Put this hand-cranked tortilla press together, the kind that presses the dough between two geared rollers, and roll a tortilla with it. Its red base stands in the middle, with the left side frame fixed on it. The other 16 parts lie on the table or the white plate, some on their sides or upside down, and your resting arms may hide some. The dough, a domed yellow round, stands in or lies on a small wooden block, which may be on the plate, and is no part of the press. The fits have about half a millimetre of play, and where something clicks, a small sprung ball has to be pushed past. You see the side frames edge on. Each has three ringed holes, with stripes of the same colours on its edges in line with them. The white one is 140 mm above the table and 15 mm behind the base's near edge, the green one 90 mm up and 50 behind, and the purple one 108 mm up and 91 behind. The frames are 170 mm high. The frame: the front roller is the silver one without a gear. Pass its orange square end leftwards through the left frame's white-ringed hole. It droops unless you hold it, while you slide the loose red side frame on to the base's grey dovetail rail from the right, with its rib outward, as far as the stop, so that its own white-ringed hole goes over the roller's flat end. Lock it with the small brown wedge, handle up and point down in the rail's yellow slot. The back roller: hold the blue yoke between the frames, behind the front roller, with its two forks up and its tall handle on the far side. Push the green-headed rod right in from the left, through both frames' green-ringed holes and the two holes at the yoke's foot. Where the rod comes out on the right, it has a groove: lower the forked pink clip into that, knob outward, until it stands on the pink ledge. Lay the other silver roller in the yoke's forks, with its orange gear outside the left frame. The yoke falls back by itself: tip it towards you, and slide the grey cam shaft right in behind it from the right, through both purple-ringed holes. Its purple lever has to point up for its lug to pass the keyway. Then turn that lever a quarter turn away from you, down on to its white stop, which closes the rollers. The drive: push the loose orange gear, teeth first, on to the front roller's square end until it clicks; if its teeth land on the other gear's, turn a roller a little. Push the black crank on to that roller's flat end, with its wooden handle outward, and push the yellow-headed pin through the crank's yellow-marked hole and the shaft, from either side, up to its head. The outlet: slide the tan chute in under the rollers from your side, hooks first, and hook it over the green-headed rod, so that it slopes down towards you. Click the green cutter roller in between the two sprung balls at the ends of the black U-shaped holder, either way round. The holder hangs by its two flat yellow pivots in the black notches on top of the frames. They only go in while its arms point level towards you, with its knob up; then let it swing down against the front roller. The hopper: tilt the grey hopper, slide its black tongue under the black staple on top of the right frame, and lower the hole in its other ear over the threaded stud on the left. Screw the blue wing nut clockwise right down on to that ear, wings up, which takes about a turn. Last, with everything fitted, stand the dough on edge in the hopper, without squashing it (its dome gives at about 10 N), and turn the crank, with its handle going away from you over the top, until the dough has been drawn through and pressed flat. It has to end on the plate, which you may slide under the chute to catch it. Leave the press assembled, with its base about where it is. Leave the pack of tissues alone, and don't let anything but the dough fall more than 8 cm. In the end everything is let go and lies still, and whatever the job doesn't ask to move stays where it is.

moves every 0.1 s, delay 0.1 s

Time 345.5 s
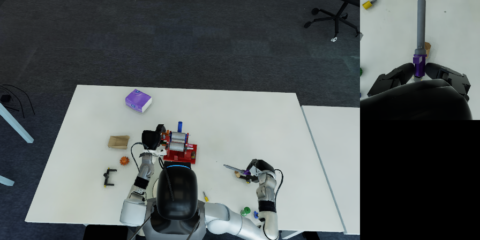C556 R584744343453588505523506597016e578708279 L484730386545562564513424564018e456737309

R474495531501497502490
R480499519500497501490
R480499518499497500490
R477496522500496499490
R471492529501496499490
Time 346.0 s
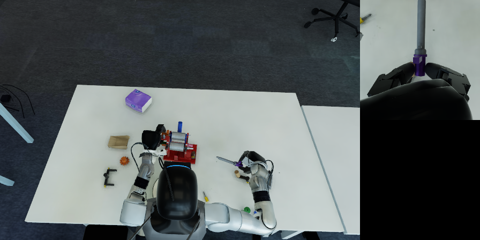C556 R574741355450586506519504598016e578709288 L484730386545562564513424564018e456737309

R480498517499497499490
R480498516498497498490
R478495521499497496490
R472490529501496495490
R482497518500497496490
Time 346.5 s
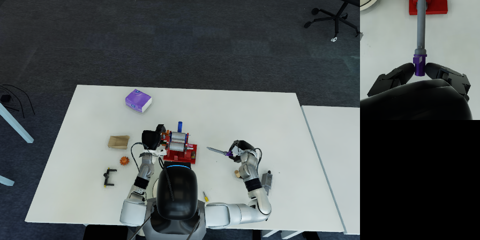C556 R563737366449586505514503599016e576710300 L484730386545562564513424564018e456737309

R485498518499498493490
R484494522500498491490
R481489526502498490490
R487495520501499491490
R491496514501499493490
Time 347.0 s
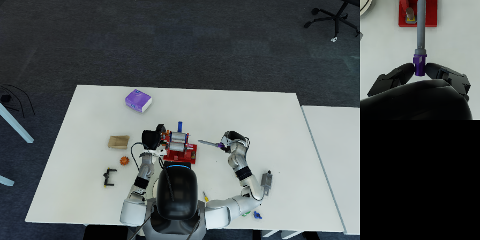C556 R555735375456590502512503599016e572710311 L484730386545562564513424564018e456737309

R491496513501499492490
R491495512502499490490
R492495511502500490490
R493495509502500491490
R493494509503500492490
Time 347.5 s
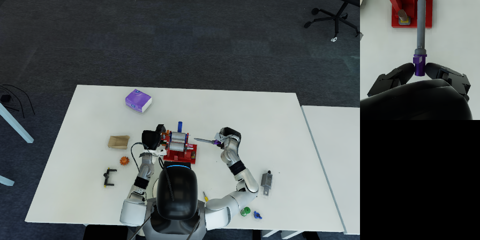C556 R552735378464593501512504599016e568709317 L484730386545562564513424564018e456737309

R492493509503499492490
R492492510503499492490
R494493509503499493490
R496494506503499495490
R498493505503499496490
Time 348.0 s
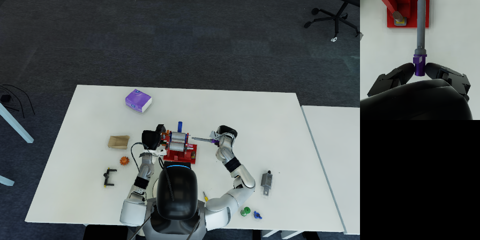C556 R550736380471596500512503599016e566708320 L484730386545562564513424564018e456737309

R498492505504499497490
R497491505504499497490
R497491505504498498490
R497491505504498498490
R496491505504498498490
